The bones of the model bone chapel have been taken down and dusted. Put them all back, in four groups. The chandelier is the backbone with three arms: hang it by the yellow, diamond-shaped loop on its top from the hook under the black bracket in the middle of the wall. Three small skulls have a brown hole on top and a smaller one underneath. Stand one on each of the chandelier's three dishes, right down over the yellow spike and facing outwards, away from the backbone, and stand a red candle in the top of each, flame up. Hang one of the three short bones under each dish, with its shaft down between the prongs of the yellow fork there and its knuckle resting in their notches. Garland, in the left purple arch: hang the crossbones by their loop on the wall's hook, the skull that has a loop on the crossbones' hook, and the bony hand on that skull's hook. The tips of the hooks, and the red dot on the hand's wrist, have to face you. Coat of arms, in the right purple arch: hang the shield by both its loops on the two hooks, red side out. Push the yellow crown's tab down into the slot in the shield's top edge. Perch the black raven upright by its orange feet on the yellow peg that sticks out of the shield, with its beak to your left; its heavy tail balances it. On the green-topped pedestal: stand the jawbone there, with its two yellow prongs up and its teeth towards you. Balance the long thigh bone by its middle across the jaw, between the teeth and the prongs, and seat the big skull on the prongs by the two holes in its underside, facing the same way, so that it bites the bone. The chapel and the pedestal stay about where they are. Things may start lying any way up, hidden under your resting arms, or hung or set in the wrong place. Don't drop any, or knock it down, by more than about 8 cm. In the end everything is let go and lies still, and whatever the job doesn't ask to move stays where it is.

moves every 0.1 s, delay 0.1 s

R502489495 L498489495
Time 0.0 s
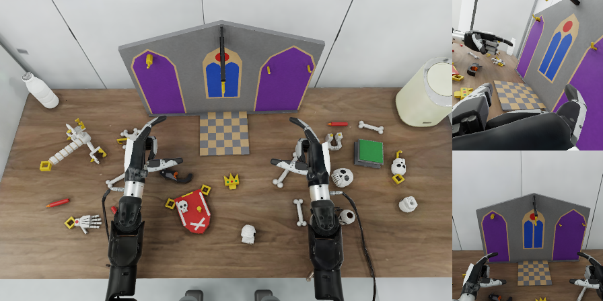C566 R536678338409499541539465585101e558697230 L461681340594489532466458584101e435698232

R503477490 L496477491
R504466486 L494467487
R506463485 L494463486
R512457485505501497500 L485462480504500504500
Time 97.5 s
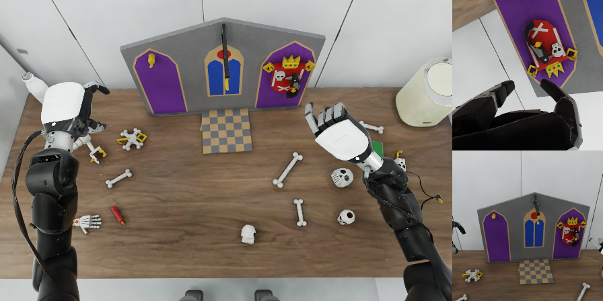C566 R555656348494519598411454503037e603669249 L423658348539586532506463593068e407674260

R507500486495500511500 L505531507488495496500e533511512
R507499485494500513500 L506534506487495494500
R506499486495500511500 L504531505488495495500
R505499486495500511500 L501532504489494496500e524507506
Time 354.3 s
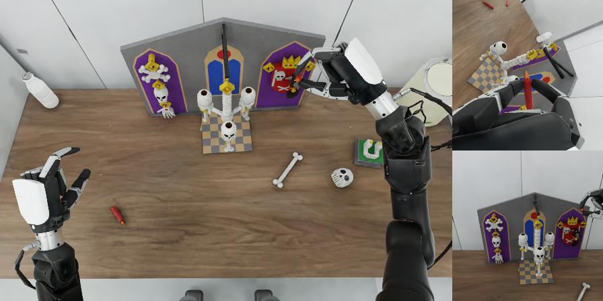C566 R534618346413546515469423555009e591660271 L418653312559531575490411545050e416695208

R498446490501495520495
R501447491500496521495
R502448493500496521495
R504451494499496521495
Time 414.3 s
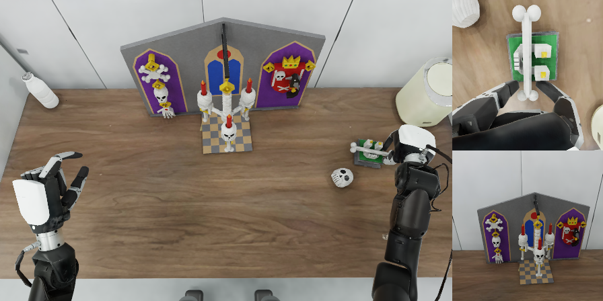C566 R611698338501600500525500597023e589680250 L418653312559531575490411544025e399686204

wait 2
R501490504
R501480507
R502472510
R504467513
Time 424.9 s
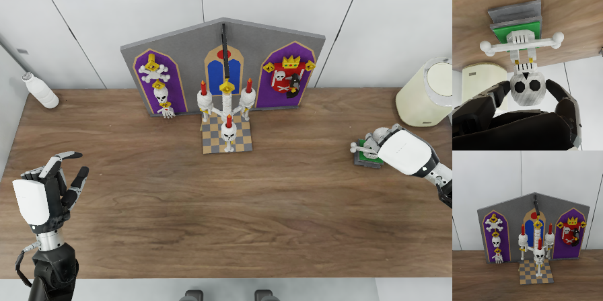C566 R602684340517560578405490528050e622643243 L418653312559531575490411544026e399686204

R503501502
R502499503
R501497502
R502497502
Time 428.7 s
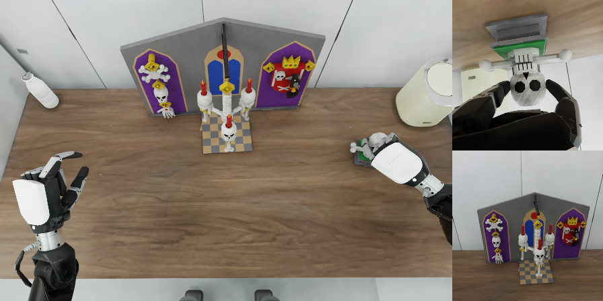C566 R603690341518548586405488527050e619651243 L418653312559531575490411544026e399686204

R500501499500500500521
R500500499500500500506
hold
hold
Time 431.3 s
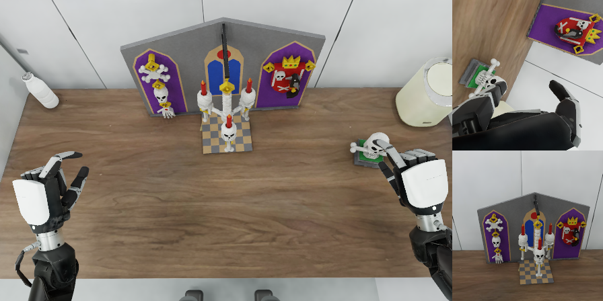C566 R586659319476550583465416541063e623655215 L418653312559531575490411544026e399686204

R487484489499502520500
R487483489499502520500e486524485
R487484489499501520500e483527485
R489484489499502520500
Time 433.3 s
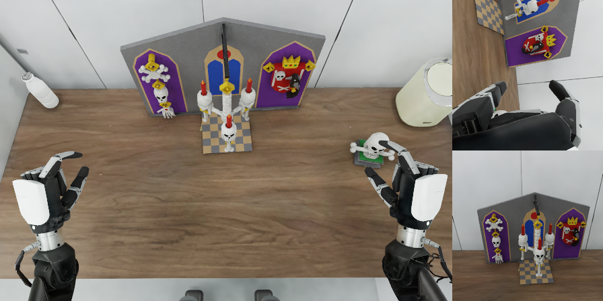C566 R578648313458537583511411545063e612671207 L418653312559531575490411544027e399686204

hold
hold
hold
hold
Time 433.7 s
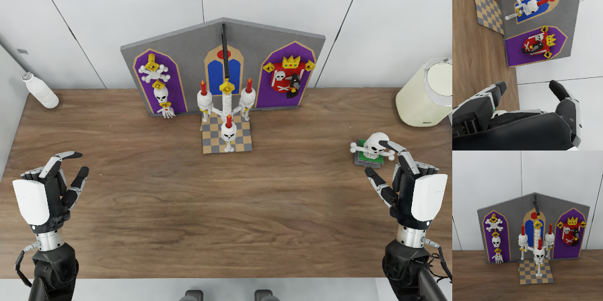C566 R578648313458537583511411545063e612671207 L418653312559531575490411544027e399686204

done
